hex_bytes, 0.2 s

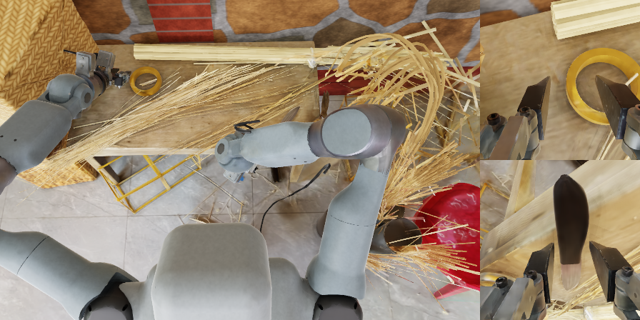R 85 1134 490, 34 82 47, -81 0 59, 32. L -371 1062 700, 18 71 68, 97 0 -25, 39. Camera 1572, -1 93 35, 100 1 0

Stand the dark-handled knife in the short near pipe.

8087FD7FE800800800ADE8008008008008008009B2
